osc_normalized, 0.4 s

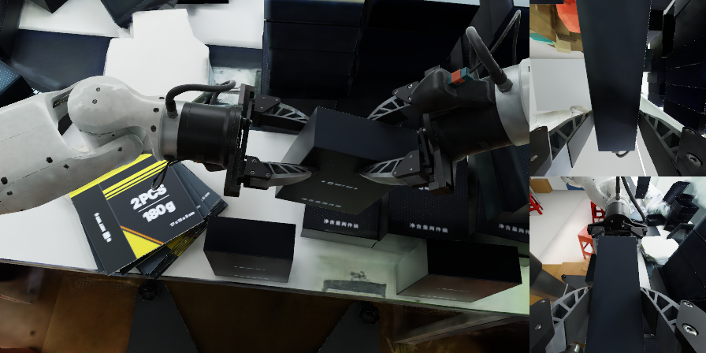R 382 -127 309, 1 72 -70, 100 -1 0, 53. L 383 -55 301, 0 -100 -8, 100 0 0, 54. Camera 120 -25 792, 41 4 -91, 10 -99 0

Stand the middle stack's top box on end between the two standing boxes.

[0.001, -0.001, -0.002, 0.000, 0.000, 0.000, 0.67, 0.000, 0.004, 0.005, 0.003, -0.002, 0.004, -0.99]
